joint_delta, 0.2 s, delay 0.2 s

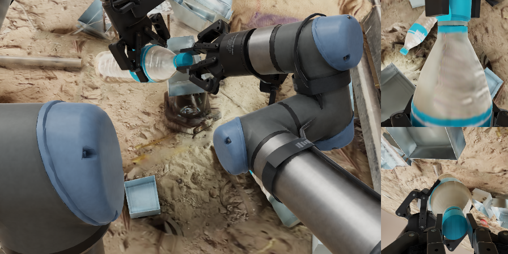R joints -66 -83 -121 -16 115 127, 511 -35 349, 44 67 -59, -88 20 -43, 30. L joints -88 -114 -69 -113 67 131, 552 27 277, -39 -40 -82, -80 60 9, 74. Camera 4 -7 879, 55 -5 -83, -3 -100 4

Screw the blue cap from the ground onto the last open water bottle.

R505499499507492473470 L501500500501501500460
